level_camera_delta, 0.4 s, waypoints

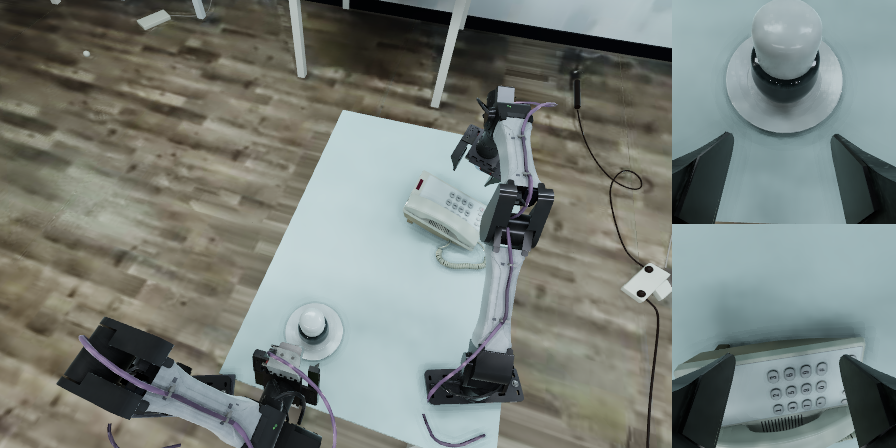R 353 811 677, 8 94 32, 83 11 -54, 87. L -97 844 193, 27 38 88, 96 -2 -28, 81. Camera 905, -2 84 54, 100 2 0

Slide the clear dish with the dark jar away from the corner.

R499499500501500500500 L496500502502500504499
